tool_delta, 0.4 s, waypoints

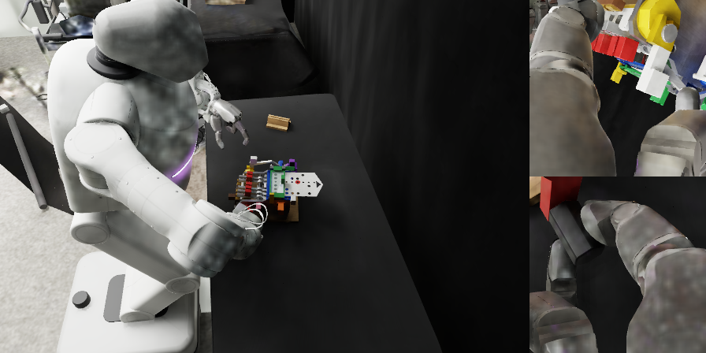R -71 1012 733, 28 44 85, 87 -50 -3, 14, tips -42 -84 194, -41 -105 195, -24 -78 97, -5 -82 91, 16 -87 80. L -110 927 1031, 16 77 -62, 98 -17 5, 67, tips -54 57 200, -52 136 200, -25 77 99, -5 79 94, 14 83 85. Camera 1058, 0 73 69, 100 0 0

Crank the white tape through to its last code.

R491518506499500500486t500500500i500500500l500500500 L500500500500500500502t500500500i500499500
